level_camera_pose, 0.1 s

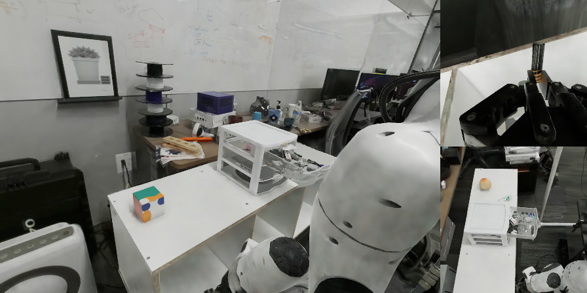R 42 615 385, -31 89 34, -89 -14 -44, 13. Camera 396, 3 39 92, 100 -8 0
R510654346469589534411486456013

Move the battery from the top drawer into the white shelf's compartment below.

R502659354464585538412483455000
